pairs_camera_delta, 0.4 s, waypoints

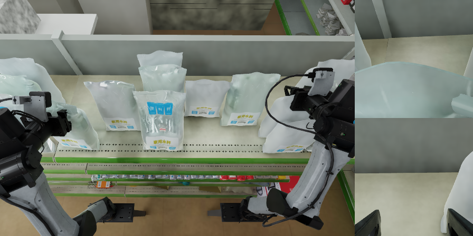R 404 -99 638, 0 -58 82, 100 0 0, 62. L -370 -25 591, 0 -58 82, 100 3 2, 61. Camera 988, 1 -45 -89

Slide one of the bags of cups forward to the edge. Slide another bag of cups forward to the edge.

R: position x=+4 y=+14 z=-11 rotation rx=-4.1 ry=-0.8 rz=+0.6 grip=-1 | L: position x=-3 y=+20 z=-17 rotation rx=-4.9 ry=+0.4 rz=-1.3 grip=-1
